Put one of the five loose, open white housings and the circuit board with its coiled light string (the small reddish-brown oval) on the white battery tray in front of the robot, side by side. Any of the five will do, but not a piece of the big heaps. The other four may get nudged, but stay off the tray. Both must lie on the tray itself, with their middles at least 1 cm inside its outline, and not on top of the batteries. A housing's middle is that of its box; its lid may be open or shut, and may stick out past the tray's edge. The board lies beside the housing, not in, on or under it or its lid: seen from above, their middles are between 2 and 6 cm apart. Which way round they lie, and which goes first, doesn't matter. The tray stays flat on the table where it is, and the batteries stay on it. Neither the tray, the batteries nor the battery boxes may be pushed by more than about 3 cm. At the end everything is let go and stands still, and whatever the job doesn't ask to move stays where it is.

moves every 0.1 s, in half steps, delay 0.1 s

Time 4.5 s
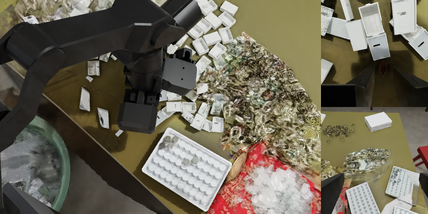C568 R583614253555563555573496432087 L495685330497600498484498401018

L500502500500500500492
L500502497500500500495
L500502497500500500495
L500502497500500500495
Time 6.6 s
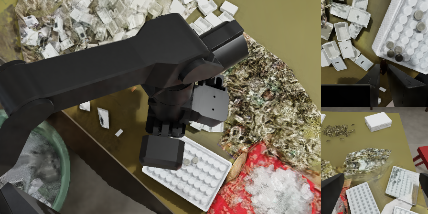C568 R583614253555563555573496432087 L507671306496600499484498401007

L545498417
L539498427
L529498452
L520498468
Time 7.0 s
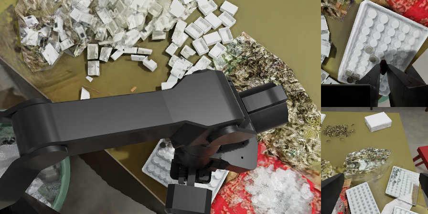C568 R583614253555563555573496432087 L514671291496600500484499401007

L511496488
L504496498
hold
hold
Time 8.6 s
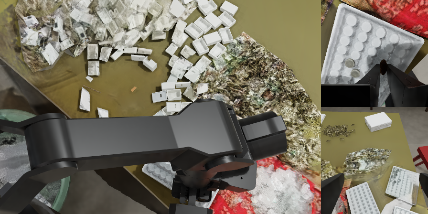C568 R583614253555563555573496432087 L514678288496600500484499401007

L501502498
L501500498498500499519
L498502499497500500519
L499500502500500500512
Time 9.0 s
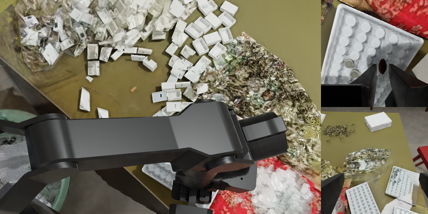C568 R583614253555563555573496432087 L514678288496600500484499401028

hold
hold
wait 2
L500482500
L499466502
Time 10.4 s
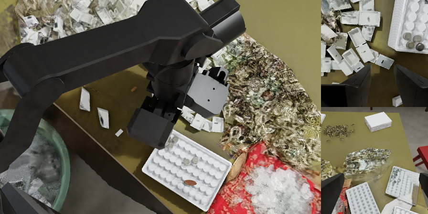C568 R583614253555563555573496432087 L504671325497600499451498413026

L469510613500534500500
L471514600500530500500
L481514568500520500500
L487512550500510500500
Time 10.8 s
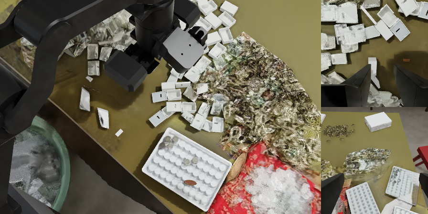C568 R583614253555563555573496432087 L498674344497600498434497425026

L497506522
L500500507
hold
hold
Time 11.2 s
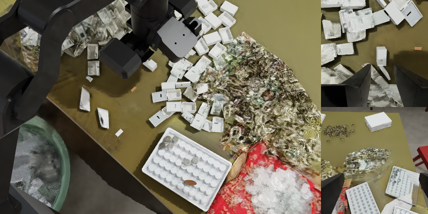C568 R583614253555563555573496432087 L497675347497600498434496425026

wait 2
L501510498
L502522497
L501534496
L500540497500498500500
L501534498
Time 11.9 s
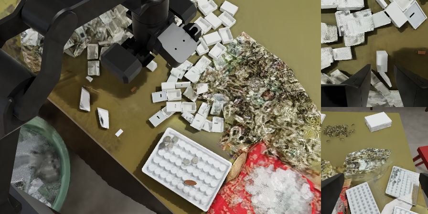C568 R583614253555563555573496432087 L497680346497600498433497425026

L498524499
L500512500
L500504500
hold
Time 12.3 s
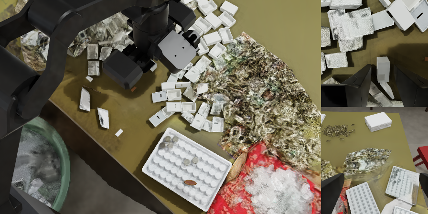C568 R583614253555563555573496432087 L498683346497600498434497425026

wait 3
L498502499499500502495
L497500500500498500495
L498502499500500500492
L501500498500500500492
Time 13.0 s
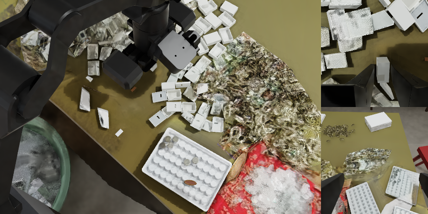C568 R583614253555563555573496432087 L497683346497600498434497425018

L502498501500500500492
L499500502500500500495
L498502499500500500495
L501502498500500500495
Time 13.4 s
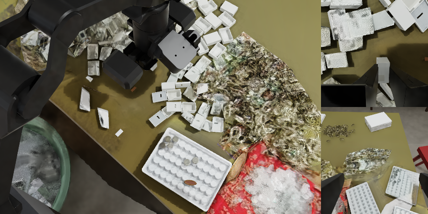C568 R583614253555563555573496432087 L497683346497600498434497425009

L500500500500500500495
L500498500500500500495
L500484500500500500506
L500470500
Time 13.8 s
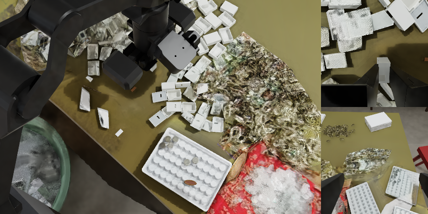C568 R583614253555563555573496432087 L498683346497600498434497425009

L503444492
L507426483500498500500
L526442447500488500500
L542466414500478500500
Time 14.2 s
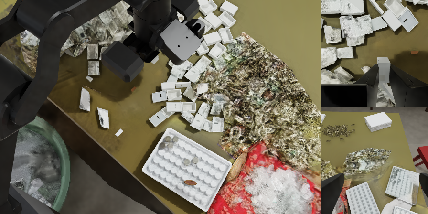C568 R583614253555563555573496432087 L499670342497600498436497423009

L550490396500474500500
L550496396500474500500
L550498396500474500500
L550500396500474500500
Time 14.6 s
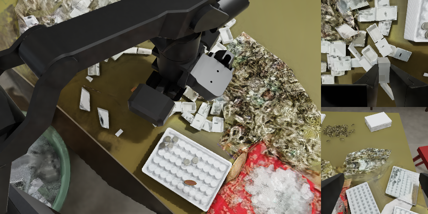C568 R583614253555563555573496432087 L510669321496600499451497413009

L547502403500478500500
L544500411500480500500
L536500422500482500500
L533502430500482500500
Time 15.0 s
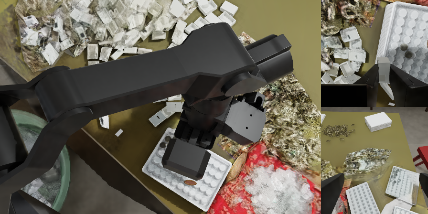C568 R583614253555563555573496432087 L519669303496600499464498407009

L526514443500490500500
L523524455
L513530472
L506532485
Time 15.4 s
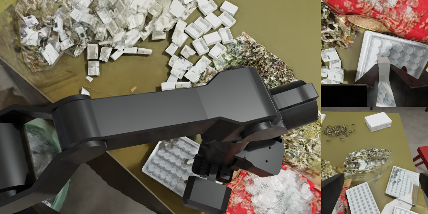C568 R583614253555563555573496432087 L523673294496600500468498405009

L503526495
L500520500
L500510500
L498504499
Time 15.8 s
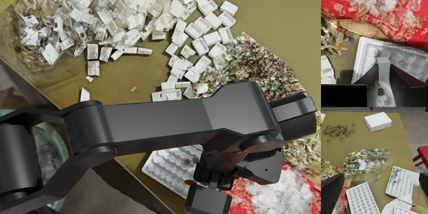C568 R583614253555563555573496432086 L523677293496600500468498405009

hold
hold
L500500500500500500520
L500500497500500500520
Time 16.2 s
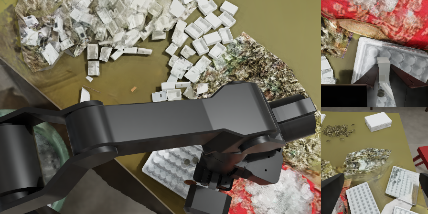C568 R583614253555563555573496432086 L523677293496600500468498405017

L500500500500500500512
hold
hold
hold
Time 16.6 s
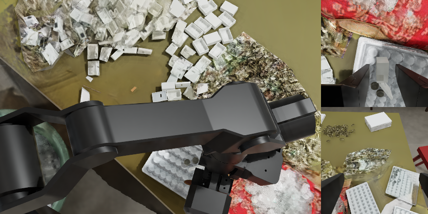C568 R583614253555563555573496432086 L523677293496600500468498405029

hold
L500490500
L500478500
L500460500
L500450500
L498434499
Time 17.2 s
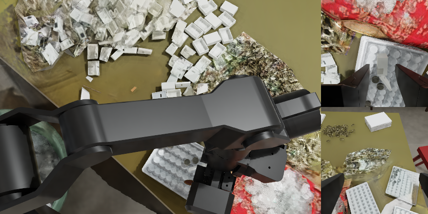C568 R583614253555563555573496432086 L524670293497600500468499405029

L500428500
L500432500
L500444500
L500460500
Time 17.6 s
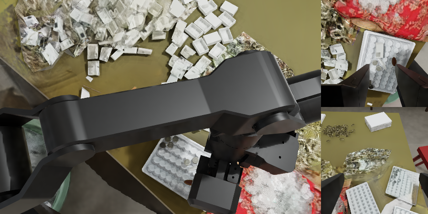C568 R583614253555563555573496432086 L524657293496600500468499405029

L500472500
L500488500
L500496500
hold
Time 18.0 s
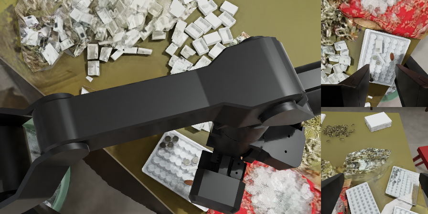C568 R583614253555563555573496432086 L524653293496600500468499405029

hold
hold
hold
hold
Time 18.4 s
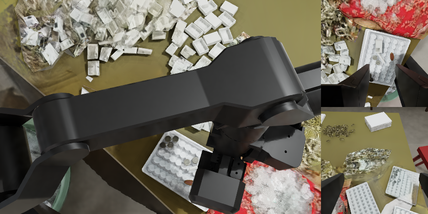C568 R583614253555563555573496432086 L524653293496600500468498405029

hold
hold
hold
hold
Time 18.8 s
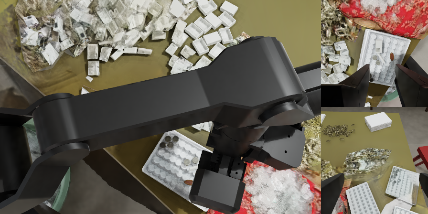C568 R583614253555563555573496432086 L524653293496600500468498405029

hold
hold
hold
hold
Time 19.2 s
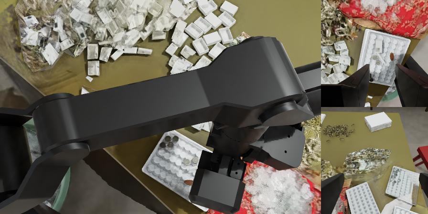C568 R583614253555563555573496432086 L524653293496600500468498405029

done
